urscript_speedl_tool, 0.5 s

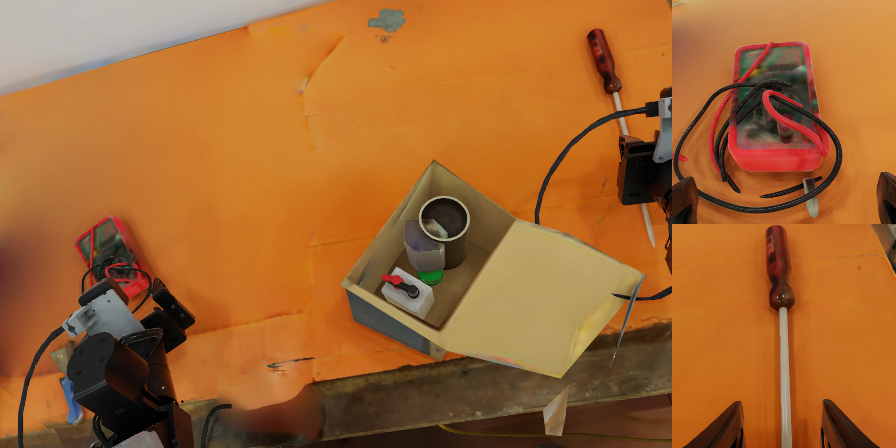R 257 661 312, -4 59 81, 100 0 6, 39. L -422 655 128, -52 45 73, 83 6 55, 89. Camera 713, -19 93 32, 98 20 0

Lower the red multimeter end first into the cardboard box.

speedl(in_tool([0.000, 0.000, 0.000, 0.00, 0.00, 0.00]), a=5) # right
rq_move(155) # right
speedl(in_tool([-0.009, -0.017, 0.021, 0.05, 0.06, -0.08]), a=5) # left
rq_move(21) # left
